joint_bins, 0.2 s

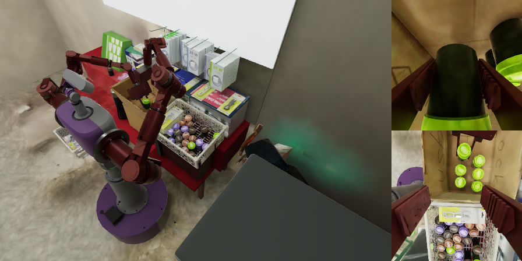R joints 31 104 -10 -50 129 86 -27, 446 98 340, 1 21 -98, 100 0 1, 56. L joints -10 42 23 -96 -134 56 -106, 480 229 78, -14 -62 -78, 98 -22 0, 43. Camera -185 -802 1137, 50 41 -76, 63 -77 0

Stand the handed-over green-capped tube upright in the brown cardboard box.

128 128 128 128 128 128 128 156 135 124 129 129 129 127 138 87
